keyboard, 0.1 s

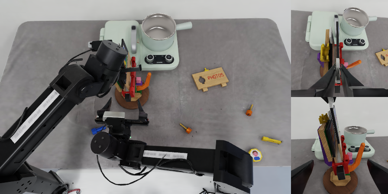R -68 658 285, 4 16 99, 100 1 -4, 90. L -84 560 366, 14 69 71, 98 -18 -3, 5. Camera 873, 0 91 42, 100 0 0

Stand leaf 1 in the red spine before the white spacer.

L> d1 f3 x5
